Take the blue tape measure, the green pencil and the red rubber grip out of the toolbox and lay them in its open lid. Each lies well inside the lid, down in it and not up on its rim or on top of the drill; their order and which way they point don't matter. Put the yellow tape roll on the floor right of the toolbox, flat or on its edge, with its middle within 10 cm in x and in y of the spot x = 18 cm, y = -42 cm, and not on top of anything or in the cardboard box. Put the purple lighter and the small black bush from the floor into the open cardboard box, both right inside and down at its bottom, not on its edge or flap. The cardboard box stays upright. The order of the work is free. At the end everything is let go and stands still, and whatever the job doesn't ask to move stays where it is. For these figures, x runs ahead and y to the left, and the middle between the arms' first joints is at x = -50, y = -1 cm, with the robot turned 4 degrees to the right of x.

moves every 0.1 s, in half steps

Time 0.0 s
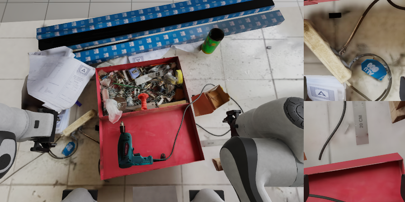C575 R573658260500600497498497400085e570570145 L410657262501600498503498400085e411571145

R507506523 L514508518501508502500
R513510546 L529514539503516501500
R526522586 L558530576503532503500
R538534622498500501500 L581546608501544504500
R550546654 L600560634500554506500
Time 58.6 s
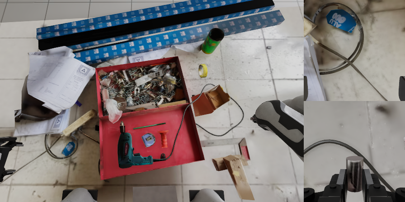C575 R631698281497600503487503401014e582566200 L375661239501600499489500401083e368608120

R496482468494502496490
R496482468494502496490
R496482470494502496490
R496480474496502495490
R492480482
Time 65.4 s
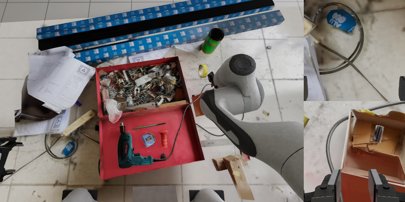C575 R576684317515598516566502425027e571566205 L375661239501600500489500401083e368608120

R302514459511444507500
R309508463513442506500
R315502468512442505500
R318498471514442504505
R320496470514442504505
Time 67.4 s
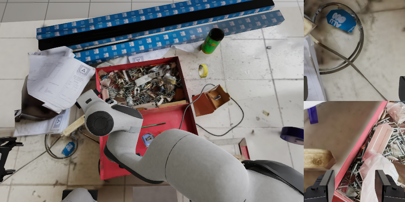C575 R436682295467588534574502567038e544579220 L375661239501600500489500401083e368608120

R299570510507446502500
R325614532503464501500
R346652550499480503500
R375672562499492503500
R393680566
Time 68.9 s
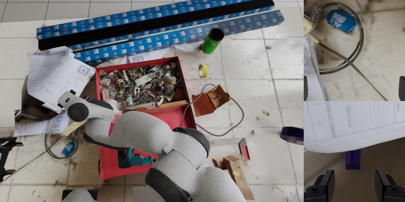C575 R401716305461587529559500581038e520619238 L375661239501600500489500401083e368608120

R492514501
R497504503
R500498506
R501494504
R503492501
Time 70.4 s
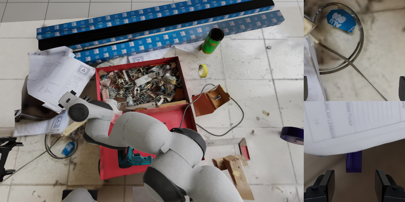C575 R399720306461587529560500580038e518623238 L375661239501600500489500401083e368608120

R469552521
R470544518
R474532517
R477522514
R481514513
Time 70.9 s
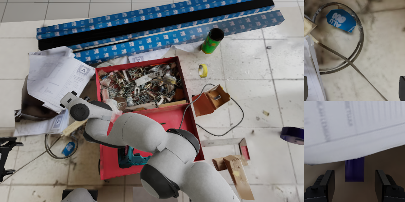C575 R397726308460587529560501580038e516631239 L375661239501600500489500401083e368608120

R484512509
R486512509
R487512506
R489510506
R489510504
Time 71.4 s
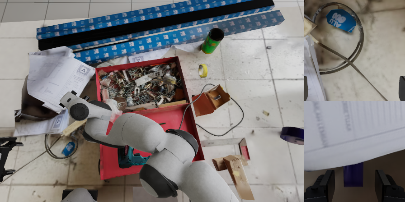C575 R396727309460587530560500580038e515633238 L375661239501600500489500401083e368608120

R490508503499500498461
R490506501499500498461
R490504501497500499463
R492504501498500501478
R496504499498500501482
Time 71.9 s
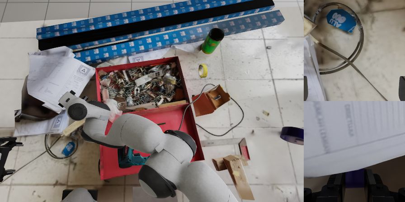C575 R395727309461587530560499580018e514635238 L375661239501600500489500401083e368608120

R499504498496500501482
R514498491495500497482
R528492483492500494490
R541482478487500485490
R554474472482500478490
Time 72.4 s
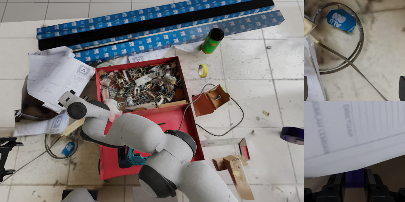C575 R396727309463589528560500580018e514634238 L375661239501600500489500401083e368608120

R563460469476500470490
R570446469472500465490
R571422473474498466490
R570404482478498471490
R567386493484498478490
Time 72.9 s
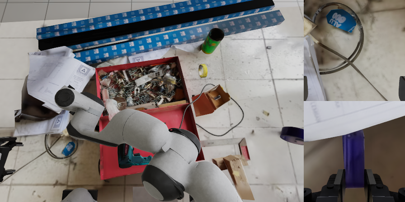C575 R404720305479597514560501580018e517627238 L375661239501600500489500401083e368608120

R568378501488500483490
R559388508494500489490
R550402511498500492490
R537436505
R530464495
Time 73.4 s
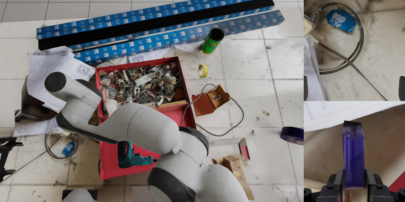C575 R411701309485598509560501580018e521618238 L375661239501600500489500401083e368608120

R523486488
R523496486
R521496487
R522492489
R520490489
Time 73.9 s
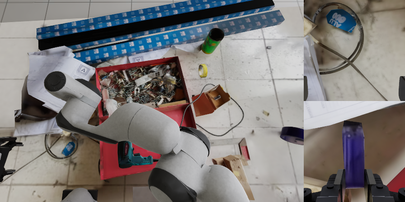C575 R412700309486599509560501580018e521616238 L375661239501600500489500401083e368608120

R518494490
R513500487
R508508487
R503512489
R498512494
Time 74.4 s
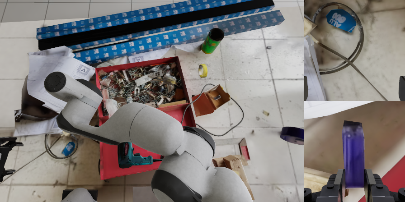C575 R414700307487599509559500581018e523613238 L375661239501600500489500401083e368608120

R494506502
R494502506
R494498508
R496500508
R496500506
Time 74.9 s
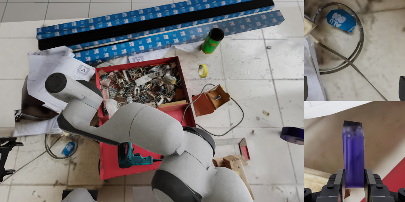C575 R414700307487599509560501580018e523613238 L375661239501600500489500401083e368608120

R496500506
R495500504
R495500504
R497502503
R496504501
R496504501
R496504501
R496504501
R498504501
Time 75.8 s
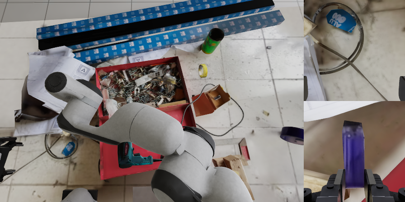C575 R414700307486599509560501580018e523613238 L375661239501600500489500401083e368608120

R498504501
hold
hold
hold
R504498501
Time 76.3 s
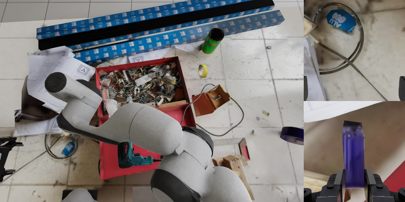C575 R413700307486599509560501580018e523613238 L375661239501600500489500401083e368608120

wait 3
R523478501
R544458500
R587428501
R625404497
R668414487497504499490
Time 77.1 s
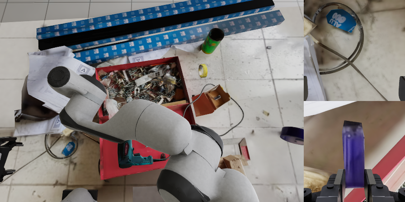C575 R421692311487599510561500579018e528607238 L375661239501600500489500401083e368608120

R697434478495508497490
R715468470494510496490
R722494464494512496490
R719508461494512496490
R713512458494512496490
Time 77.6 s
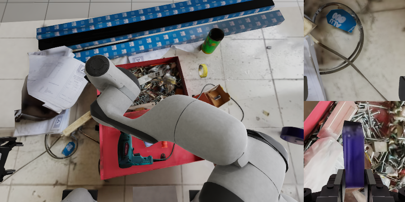C575 R456686314489599508568501574018e548587233 L375661239501600500489500401083e368608120

R710508459494514496490
R708506460495514497490
R706502462497514497490
R706502462497514497490
R705504465498514494490
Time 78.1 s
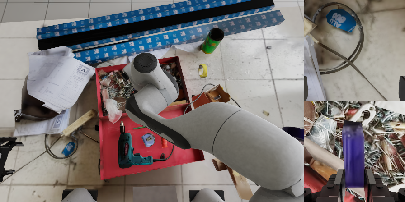C575 R492688314492600505574503567018e561575222 L375661239501600500489500401083e368608120

R703504464498516494490
R701506466498516494490
R702508468498516494490
R703508470499516496490
R701508471499516496490
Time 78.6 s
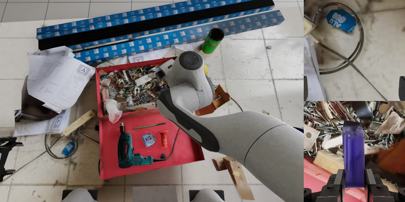C575 R524688314495600502580503560018e567570213 L375661239501600500489500401083e368608120

R699508471499516496490
R696508470498518494490
R694508469498518494490
R690508470497518497490
R687508469497516497490
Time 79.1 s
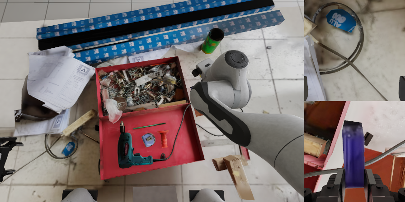C575 R564689315498600501586501551018e573568209 L375661239501600500489500401083e368608120

R687508469495516497490
R664528468495514497490
R639546469495512497490
R582576475496508499490
R538604481
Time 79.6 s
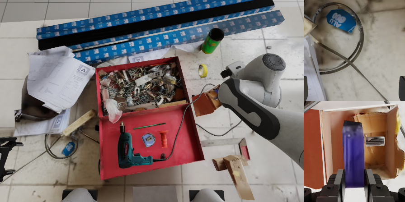C575 R592694312499600500591501542018e579569211 L375661239501600500489500401083e368608120

R508620487
R498626486
R498618486
R501606485
R504580486
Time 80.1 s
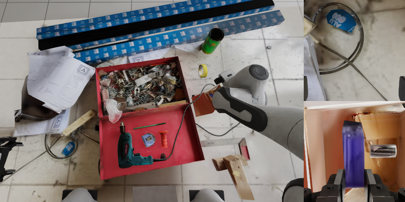C575 R592711312498600499590503544018e585575221 L375661239501600500489500401083e368608120

R504558486
R505536488
R505520490
R506512492
R508510491
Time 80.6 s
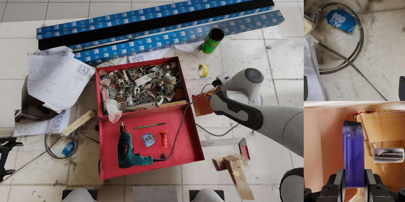C575 R591718312498600498590503544018e586578224 L375661239501600500489500401083e368608120

R507510489501502496514
R507508489501502496511
R507508489501502496511
R505508490
R501508489
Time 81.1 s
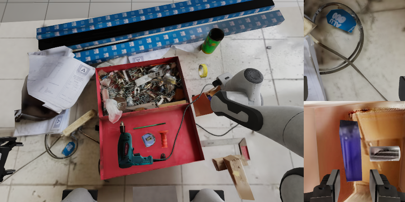C575 R592718312499600499590501543029e586578224 L375661239501600500489500401083e368608120

R499508490
R498504492
R499502496
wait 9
R501468502
R501440502
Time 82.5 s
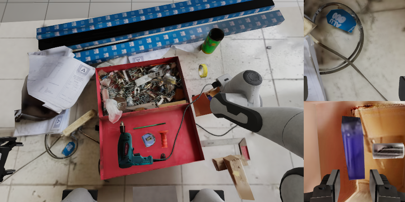C575 R592719311500600499590501543029e586577223 L375661239501600500489500401083e368608120

R500396500500500500512
R499360496498500501512
R496324489499500503531
R494306481499498504521
R496310470500498506535
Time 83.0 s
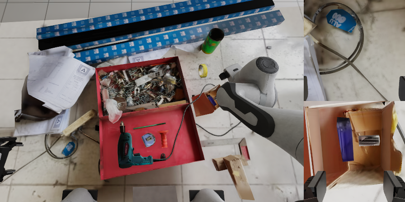C575 R594695312503600499591498542058e580570212 L375661239501600500489500401083e368608120

R497322459500498506523
R497360457498498507524
R495390459499496509515
R490436470497496509508
R487470481497496511500
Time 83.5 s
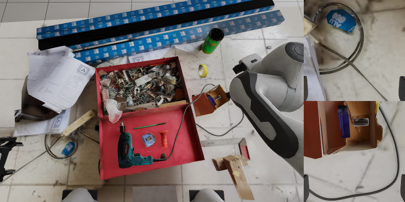C575 R596671307505600500591496541085e572564197 L375661239501600500489500401083e368608120

R484492488497496511500
R482500491497496511500
R482500491497496511500
R482500491497496511500
R485500494499496511500
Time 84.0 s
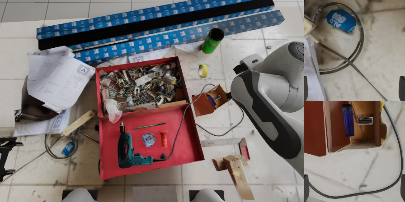C575 R596671307503600499591498542085e572564196 L375661239501600500489500401083e368608120

R491498497500498506500
R493498498
R496498499
R497496499
hold
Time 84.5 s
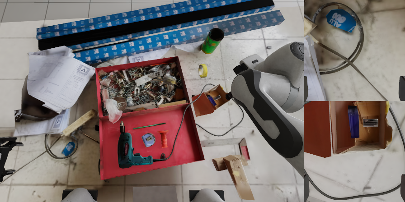C575 R594671306500600499590501543085e572564196 L375661239501600500489500401083e368608120

hold
hold
hold
hold
hold
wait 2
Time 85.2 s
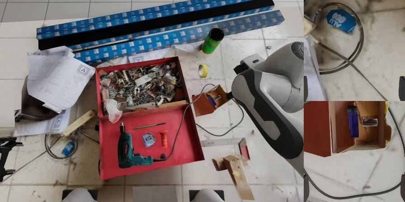C575 R594670306500600499590501543085e572564195 L375661239501600500489500401083e368608120

hold
hold
hold
hold
hold
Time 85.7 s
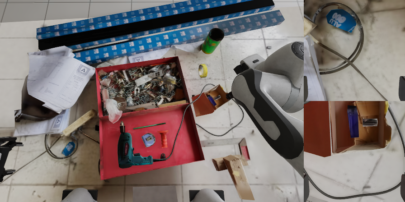C575 R594670306500600499590501543085e572564195 L375661239501600500489500401083e368608120

hold
hold
hold
hold
hold
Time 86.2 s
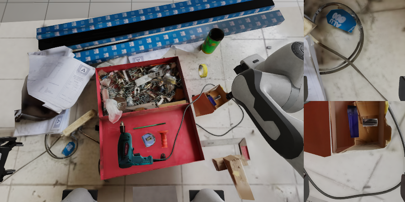C575 R594670306500600499590501543085e572564195 L375661239501600500489500401083e368608120

done
